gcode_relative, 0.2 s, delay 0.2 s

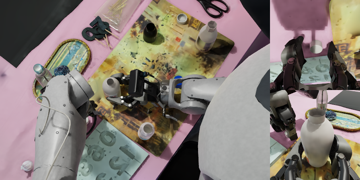R 386 -1 54, 87 48 -11, 49 -87 0, 54. L 403 110 12, 0 0 -100, -25 -97 0, 45. Camera 146 215 988, 18 -26 -95, -82 -57 0

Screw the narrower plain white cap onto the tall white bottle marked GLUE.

T1 G91 G1 X0.0 Y0.0 Z0.0 A0.0 B0.0 C0.0 S13.7
T2 G91 G1 X0.4 Y0.2 Z0.0 A0.0 B0.0 C0.0 S0.0
